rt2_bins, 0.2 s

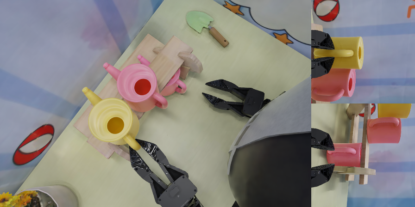R 191 -94 80, 94 31 -12, 31 -95 0, 29. L 242 173 240, 99 -15 -8, -15 -99 0, 14. Camera 210 140 764, 11 -14 -98, -77 -64 0

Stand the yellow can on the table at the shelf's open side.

0 130 131 129 128 128 121 173 110 127 133 128 129 128 255
